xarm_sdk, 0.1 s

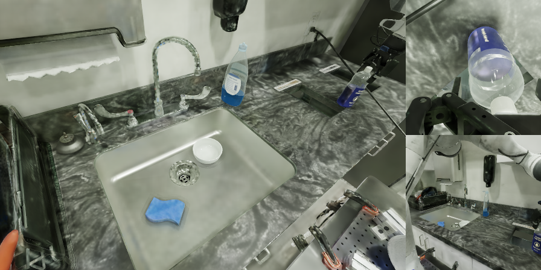R 437 -466 135, 13 17 -98, -69 72 4, 88. Camera 253 535 492, 54 -46 -70, -59 -80 8
arm.set_servo_cartesian([437.3, -466.3, 134.9, 177.8, 12.3, -136.6])
arm.set_gripper_position(850)

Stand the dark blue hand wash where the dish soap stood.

arm.set_servo_cartesian([439.0, -469.6, 125.7, 179.8, 12.1, -135.2])
arm.set_gripper_position(462)
